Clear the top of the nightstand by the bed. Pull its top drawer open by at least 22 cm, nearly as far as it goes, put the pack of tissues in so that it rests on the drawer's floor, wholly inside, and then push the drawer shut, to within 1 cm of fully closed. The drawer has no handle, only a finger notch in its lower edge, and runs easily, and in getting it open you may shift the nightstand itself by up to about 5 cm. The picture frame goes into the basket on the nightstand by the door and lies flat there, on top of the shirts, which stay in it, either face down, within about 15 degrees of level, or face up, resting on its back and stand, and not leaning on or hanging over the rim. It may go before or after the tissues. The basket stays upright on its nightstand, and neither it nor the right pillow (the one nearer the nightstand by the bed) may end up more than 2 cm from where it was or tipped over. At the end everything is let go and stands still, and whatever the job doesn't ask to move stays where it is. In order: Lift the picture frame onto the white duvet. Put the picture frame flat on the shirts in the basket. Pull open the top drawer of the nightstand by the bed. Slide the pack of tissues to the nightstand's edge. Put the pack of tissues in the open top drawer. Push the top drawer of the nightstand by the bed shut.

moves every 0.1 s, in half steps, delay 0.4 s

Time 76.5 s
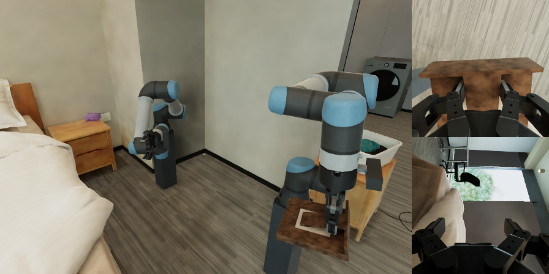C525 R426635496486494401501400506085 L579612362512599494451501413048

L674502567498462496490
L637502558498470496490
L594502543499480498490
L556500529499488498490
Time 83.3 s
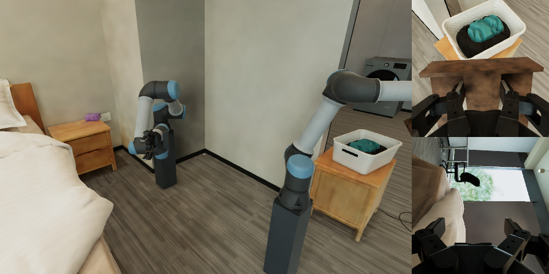C525 R426635496486494401501400506085 L770612524499582557600500501048

L543644764451458495490
L528608700464470495490
L514634755457464490490
L506604697469472491490
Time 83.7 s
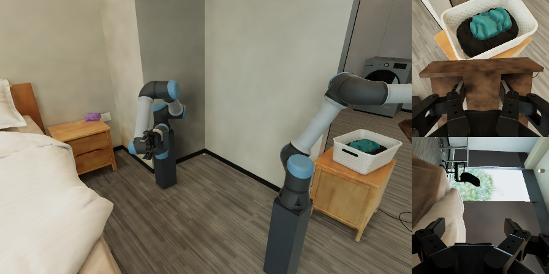C525 R426635496486494401501400506085 L775623541491588546599503513048

L491630753462466485490
L488600697472474487490
L470620741466470481490
L471592685475478485490
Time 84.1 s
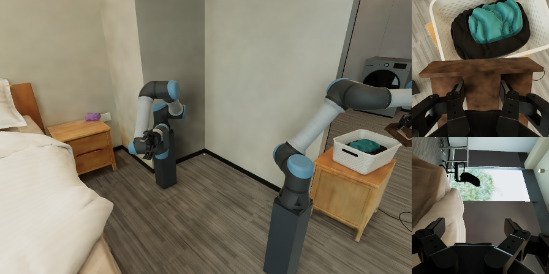C525 R426635496486494401501400506085 L779638569487595528596505528048

L454604713473476480490
L444604711474476479490
L446590684480480481490
L459566635486484485490
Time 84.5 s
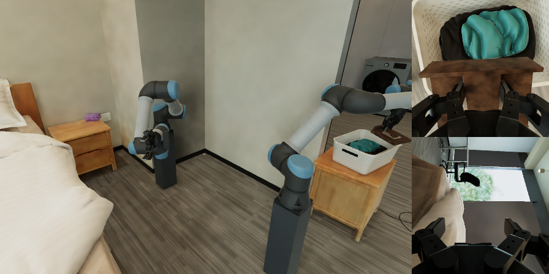C525 R426635496486494401501400506085 L778652596490599514592504539048

L474540584491490491490
L486522545496496495490
L494510520
L497506508
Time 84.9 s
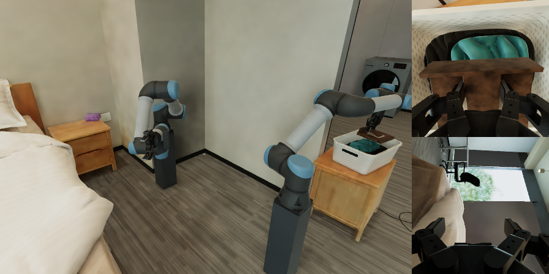C525 R426635496486494401501400506085 L772663620497600503588502547048

hold
hold
hold
hold
